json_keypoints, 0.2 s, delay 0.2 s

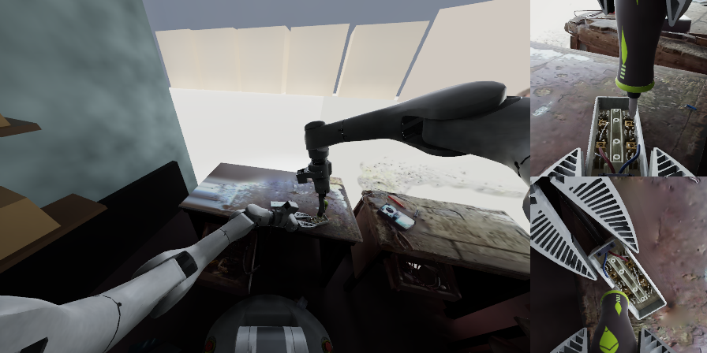R 536 -249 140, -7 -27 -96, 95 -32 3, 36. L 542 -214 25, 25 -87 -41, -96 -28 0, 49. Base. Camera 44 29 645, 82 -1 -57, 0 -100 2
{"right": {"points": [544.0, -216.0, 255.3, 509.6, -239.8, 139.4, 562.7, -257.7, 140.8]}, "left": {"points": [511.9, -109.3, 74.6, 509.3, -223.8, 24.8, 575.6, -204.5, 24.9]}, "base": [0.0, 0.0, 0.000]}

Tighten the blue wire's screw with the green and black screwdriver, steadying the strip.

{"right": {"points": [558.4, -295.9, 303.5, 575.5, -292.2, 184.3, 592.4, -302.3, 188.1]}, "left": {"points": [512.0, -109.0, 72.5, 512.6, -222.5, 22.6, 572.5, -205.0, 22.6]}, "base": [0.0, 0.0, 0.001]}
